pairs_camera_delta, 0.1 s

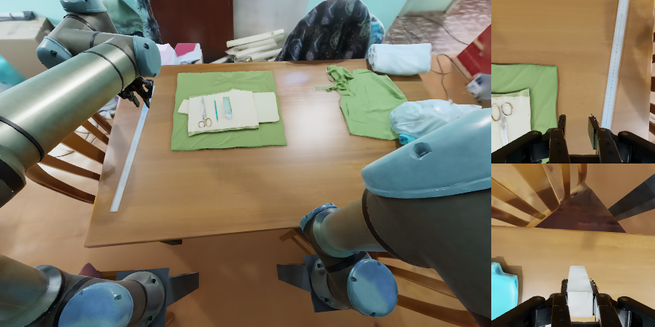R 573 69 680, -3 44 90, -99 11 -9, 26. L -364 -214 714, -4 44 90, -100 6 -7, 31. Camera 757, 3 -44 -90

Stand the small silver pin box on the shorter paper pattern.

R: position x=-2 y=-31 z=+8 rotation rx=+0.0 ry=+0.1 rz=-0.1 grip=-26 | L: position x=+0 y=+0 z=+0
